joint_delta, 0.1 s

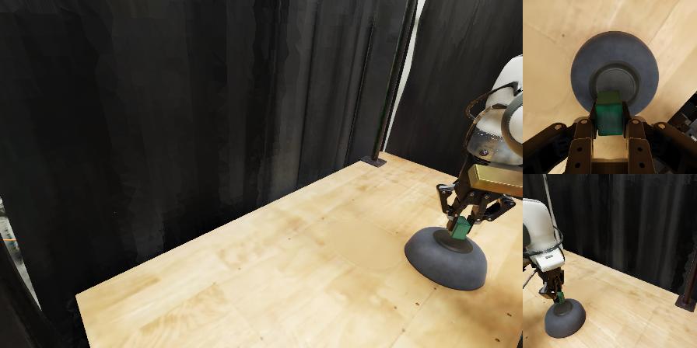R joints 33 4 -42 -155 6 157 37, 402 -73 117, 1 0 -100, -80 -60 -1, 28. Camera 277 562 490, 70 -53 -48, -58 -81 4

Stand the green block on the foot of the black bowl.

R492529507510544508459472
